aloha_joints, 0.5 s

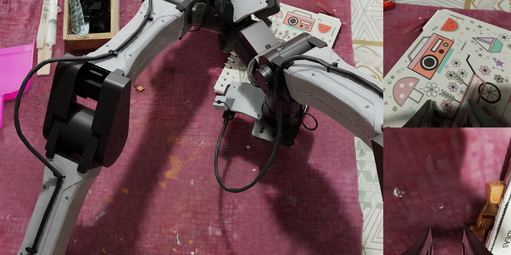R joints 32 117 82 -56 -1 -39, 314 -88 13, -2 0 -100, 94 -33 -2, 29. L joints -24 153 128 -29 44 45, 515 -75 24, 10 -81 -58, -99 -11 -1, 30. Camera 1 -2 840, 36 7 -93, 2 -100 -6
[-0.424, 2.678, 2.242, -0.512, 0.773, 0.777, 0.30, 0.558, 2.040, 1.425, -0.971, -0.009, -0.680, 0.29]

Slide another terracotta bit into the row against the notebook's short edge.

[-0.423, 2.717, 2.238, -0.524, 0.736, 0.788, 0.29, 0.552, 2.061, 1.461, -0.986, 0.002, -0.586, 0.30]
